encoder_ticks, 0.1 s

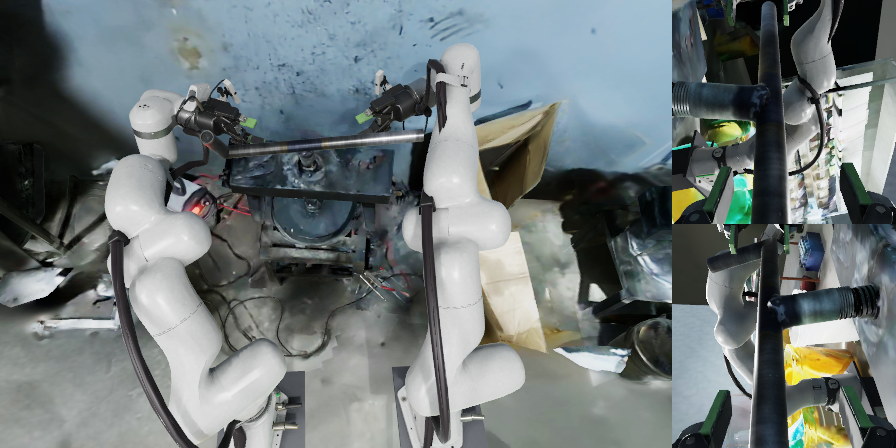R joints 12 49 -37 -58 97 48 -26, 626 -59 864, -44 88 -15, 16 -8 -98, 82. L joints 36 52 -30 -59 -59 58 27, 610 204 873, -40 -92 4, -13 9 99, 81. Camera -99 42 1668, 48 -3 -88, -4 -100 1
2189,2611,1625,1389,3151,2592,1756,82,2453,2634,1709,1379,1375,2704,2359,81

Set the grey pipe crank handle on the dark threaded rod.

2211,2575,1623,1331,3156,2611,1757,82,2462,2602,1719,1321,1376,2735,2373,82
